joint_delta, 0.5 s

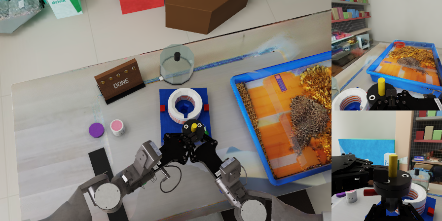R joints -9 52 -53 -118 17 -19 -44, 374 -120 145, 95 30 1, 30 -95 0, 20. L joints -66 42 106 -114 -59 -15 6, 351 -111 212, 29 -95 -9, -96 -29 0, 2. Camera 160 26 985, 34 -11 -93, -31 -95 0

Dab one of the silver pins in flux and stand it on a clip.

R500500500500500500500480 L501502500496502500504505
